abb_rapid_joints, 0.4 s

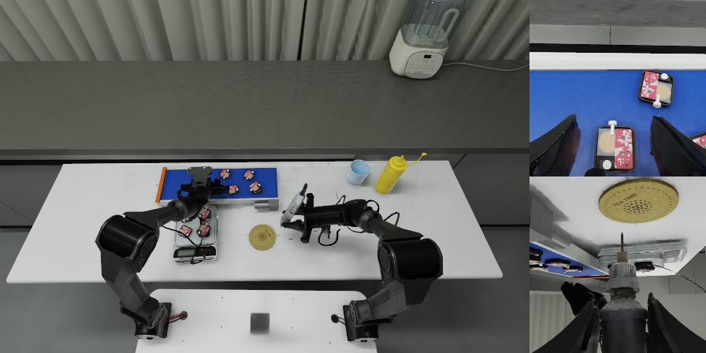R joints 6 91 -39 79 57 50, 264 -86 128, 16 84 -51, -98 18 0, 33. L joints -25 100 -49 -72 -17 55, 424 181 94, 77 -1 -63, -2 -100 -1, 51. Camera -133 -25 933, 57 1 -82, 1 -100 0
T_ROB_R: MoveAbsJ [5.6,90.8,-38.7,79.0,57.0,49.6], vmax, fine, tool0;
T_ROB_R: g_MoveTo 32.7;
T_ROB_L: MoveAbsJ [-24.9,100.1,-49.3,-71.5,-17.3,55.3], vmax, fine, tool0;
T_ROB_L: g_MoveTo 50.5;

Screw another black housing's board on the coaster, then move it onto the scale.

T_ROB_R: g_MoveTo 8.0;
T_ROB_L: MoveAbsJ [-25.5,105.8,-50.0,-71.6,-17.7,54.8], vmax, fine, tool0;
T_ROB_L: g_MoveTo 51.7;
